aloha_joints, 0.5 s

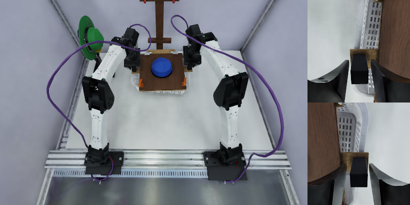R joints 17 131 132 -64 8 14, 498 -162 147, 47 0 -88, 2 -100 1, 40. L joints -19 129 129 -62 -9 -16, 494 164 146, 48 1 -88, 1 -100 -1, 38. Camera -117 18 842, 47 4 -88, 0 -100 -4
[-0.324, 2.258, 2.244, -1.086, -0.156, -0.280, 0.45, 0.296, 2.282, 2.308, -1.124, 0.132, 0.247, 0.46]

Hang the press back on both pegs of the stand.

[-0.325, 2.269, 2.268, -1.110, -0.161, -0.283, 0.00, 0.294, 2.284, 2.314, -1.131, 0.138, 0.252, 0.00]
